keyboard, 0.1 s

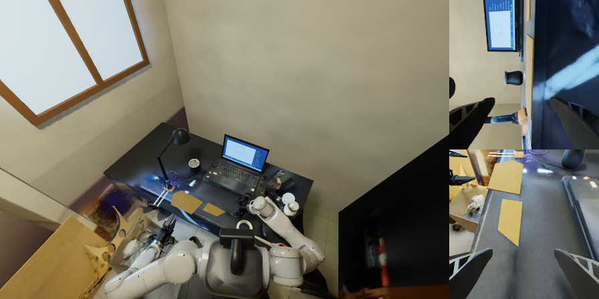R 83 1137 446, -63 73 27, 40 1 92, 80. L -320 1213 397, 38 9 92, -3 100 -9, 74. Camera 1240, 1 77 64, 100 -2 0

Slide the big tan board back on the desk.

esc
